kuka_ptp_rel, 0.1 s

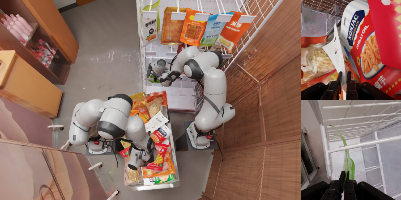R joints 21 35 5 -121 -41 171 -9, 538 -87 111, 28 8 -96, 92 -29 25, 4. L joints -90 37 -23 -142 94 113 -94, 0 -1 74, 73 -35 -59, -59 11 -80, 11. Camera -244 9 1275, 42 -3 -91, -5 -100 1

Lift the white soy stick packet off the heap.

R: PTP_REL {A1 0.29, A2 0.24, A3 -0.55, A4 0.21, A5 -0.75, A6 0.53, A7 -0.15}
R: GRIP(0.0)
L: PTP_REL {A1 0.03, A2 -0.34, A3 -0.12, A4 -0.17, A5 0.01, A6 0.05, A7 0.25}
L: GRIP(0.3)
